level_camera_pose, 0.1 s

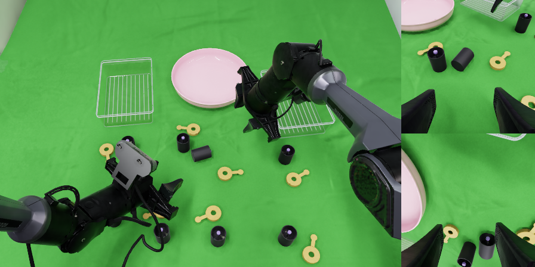R 98 600 464, -27 94 21, 34 30 -89, 52. L -70 602 328, 55 50 67, 77 0 -63, 57. Camera 688, 0 82 57, 100 0 0
R524650366473594521534530411052 L482650332555550567577500437057

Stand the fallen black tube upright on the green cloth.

R509652356457590500530515406051 L482650332555550567577500437056
